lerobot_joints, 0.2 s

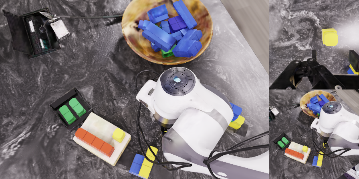R joints 17 -23 9 -152 5 128 -46, 345 168 96, -1 -1 -100, -92 40 1, 61. Camera 204 358 930, 33 -19 -92, -51 -86 0
{"j1.pos": 16.7, "j2.pos": -23.5, "j3.pos": 9.4, "j4.pos": -152.4, "j5.pos": 4.6, "j6.pos": 128.1, "j7.pos": -45.8, "grip.pos": 69}

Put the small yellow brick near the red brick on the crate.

{"j1.pos": 16.9, "j2.pos": -25.5, "j3.pos": 7.9, "j4.pos": -156.6, "j5.pos": 4.6, "j6.pos": 131.1, "j7.pos": -50.5, "grip.pos": 70}
